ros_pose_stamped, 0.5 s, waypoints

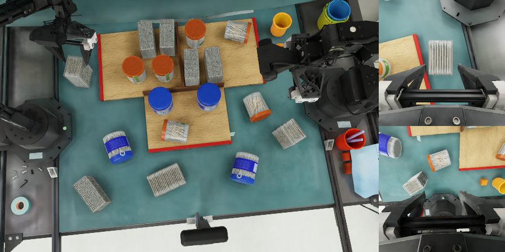R 6 -258 229, 1 7 -100, 100 -2 0, 66. L 194 328 91, -49 12 -86, 24 97 0, 66. Camera -236 12 930, 21 -1 -98, -10 -99 -1
right_pose: {position: {x: 0.0058, y: -0.2583, z: 0.2292}, orientation: {x: -0.715, y: -0.698, z: -0.025, w: 0.021}}
right_gripper: {position: 0.0664}
left_pose: {position: {x: 0.1943, y: 0.3283, z: 0.0907}, orientation: {x: -0.114, y: -0.958, z: -0.031, w: 0.261}}
left_gripper: {position: 0.0657}

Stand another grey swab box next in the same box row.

right_pose: {position: {x: 0.0064, y: -0.2576, z: 0.2289}, orientation: {x: -0.715, y: -0.699, z: -0.025, w: 0.022}}
right_gripper: {position: 0.0668}
left_pose: {position: {x: 0.1703, y: 0.3331, z: 0.0480}, orientation: {x: -0.117, y: -0.959, z: -0.030, w: 0.257}}
left_gripper: {position: 0.0668}
